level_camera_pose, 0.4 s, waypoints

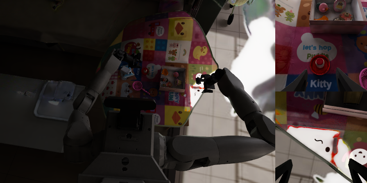R 474 1174 473, -26 97 -1, -2 0 100, 89. L 18 1187 665, 77 63 -5, -8 2 -100, 45. Camera 1322, 0 94 35, 100 0 0
R619793368474597499498500600089 L505797416577563495492502400045

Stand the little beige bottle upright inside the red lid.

R619793368474597499498500600090 L466792414576564491487502401046
